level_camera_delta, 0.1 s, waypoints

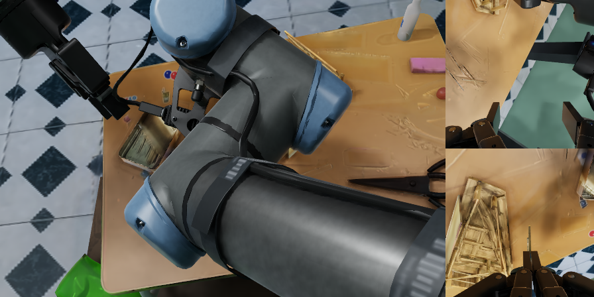R -78 599 432, 0 92 38, -93 -14 34, 3. L -219 507 348, 52 71 -48, 50 -71 -49, 65. Camera 727, -14 87 48, 99 16 0

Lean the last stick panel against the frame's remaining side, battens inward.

R507539498503500512498 L501501500499500499499
